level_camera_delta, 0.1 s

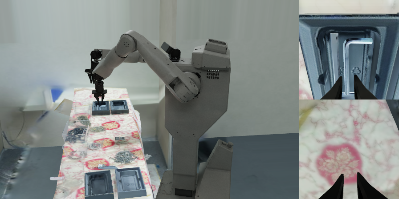R -433 739 2410, -15 97 -16, -93 -9 36, 18. L -345 819 2168, 0 100 5, 99 0 13, 16. Base. Head 22 56. Camera 866, 0 34 94, 100 0 0

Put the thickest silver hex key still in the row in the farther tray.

R500500500500500500499 L500471489501499501508 B500500500
